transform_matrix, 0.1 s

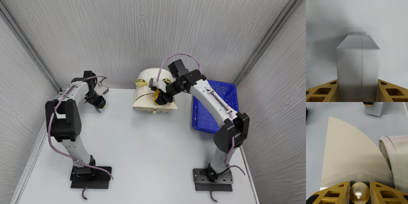R 320 -3 250, -3 71 -71, 100 -4 -9, 21. L 378 329 74, 11 -4 -99, -43 -90 -1, 34. Camera -103 18 930, 51 -1 -86, 2 -100 3
right matrix: 0.092 0.995 -0.030 0.320 0.706 -0.044 0.707 -0.003 0.703 -0.086 -0.706 0.250; gripper: 0.021
left matrix: 0.894 -0.434 0.115 0.378 -0.432 -0.901 -0.041 0.329 0.121 -0.013 -0.993 0.074; gripper: 0.034

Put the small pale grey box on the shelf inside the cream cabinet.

right matrix: 0.092 0.995 -0.029 0.320 0.706 -0.044 0.707 -0.003 0.702 -0.086 -0.707 0.250; gripper: 0.015
left matrix: 0.772 -0.549 0.320 0.355 -0.592 -0.804 0.048 0.294 0.231 -0.226 -0.946 0.113; gripper: 0.000
